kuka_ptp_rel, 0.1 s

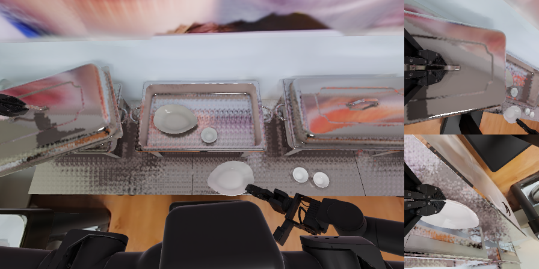R joints 1 -108 66 -149 40 11 -9, 188 -162 122, 37 65 -66, 48 48 74, 2. L joints 26 105 35 -57 37 0 -101, 405 575 420, 16 -44 -88, -94 -33 0, 10. Camera 147 6 903, 33 3 -94, 0 -100 -3

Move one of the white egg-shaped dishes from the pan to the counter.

R: PTP_REL {A1 0.49, A2 3.68, A3 -0.62, A4 3.87, A5 1.08, A6 -1.47, A7 0.71}
R: GRIP(0.0)
L: GRIP(0.0)
